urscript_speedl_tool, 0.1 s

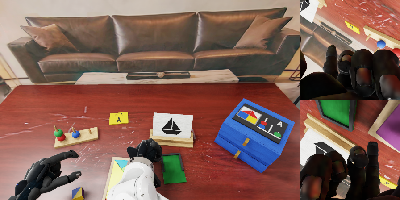R -11 592 286, 1 100 -1, -41 0 -91, 48, tips -63 -125 167, -34 -179 167, -30 -151 102, -14 -149 95, -3 -130 70. L -223 486 225, 87 30 39, -42 3 91, 49, tips -39 126 204, -19 177 195, -1 133 118, 2 131 100, 14 126 83. Camera 616, 0 68 73, 100 0 0

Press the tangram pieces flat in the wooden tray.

speedl(in_tool([0.000, 0.000, 0.000, 0.00, 0.00, 0.00]), a=5) # right
rq_move(122) # right
set_thumb([0.000, 0.000, 0.000]) # right
set_index([0.000, 0.000, 0.000]) # right
set_middle([0.000, 0.000, 0.000]) # right
set_ring([0.000, 0.000, 0.000]) # right
set_little([0.000, 0.000, 0.000]) # right
speedl(in_tool([0.000, 0.000, 0.000, 0.00, 0.00, 0.00]), a=5) # left
rq_move(114) # left
set_thumb([0.000, 0.000, 0.000]) # left
set_index([0.000, 0.000, 0.000]) # left
set_middle([0.000, 0.000, 0.000]) # left
set_ring([0.000, 0.000, 0.000]) # left
set_little([0.000, 0.000, 0.000]) # left
